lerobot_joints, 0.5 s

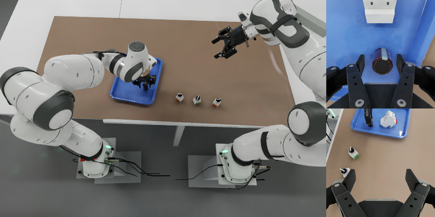R joints 19 -18 -15 -130 42 108 -103, 441 -214 267, -5 70 -71, 100 7 -1, 88. L joints -29 -9 -12 -146 -3 138 -39, 357 139 35, 0 -2 -100, 7 -100 2, 56. Camera -202 12 1022, 39 1 -92, 4 -100 0
{"right_j1.pos": 19.0, "right_j2.pos": -18.4, "right_j3.pos": -14.9, "right_j4.pos": -129.7, "right_j5.pos": 41.7, "right_j6.pos": 107.6, "right_j7.pos": -102.6, "right_grip.pos": 100, "left_j1.pos": -29.2, "left_j2.pos": -8.9, "left_j3.pos": -11.7, "left_j4.pos": -146.0, "left_j5.pos": -3.0, "left_j6.pos": 138.2, "left_j7.pos": -39.1, "left_grip.pos": 64}

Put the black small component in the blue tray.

{"right_j1.pos": 19.0, "right_j2.pos": -18.8, "right_j3.pos": -14.9, "right_j4.pos": -130.1, "right_j5.pos": 41.9, "right_j6.pos": 107.7, "right_j7.pos": -102.8, "right_grip.pos": 100, "left_j1.pos": -28.5, "left_j2.pos": -19.5, "left_j3.pos": -10.0, "left_j4.pos": -142.9, "left_j5.pos": -4.4, "left_j6.pos": 124.6, "left_j7.pos": -35.9, "left_grip.pos": 100}
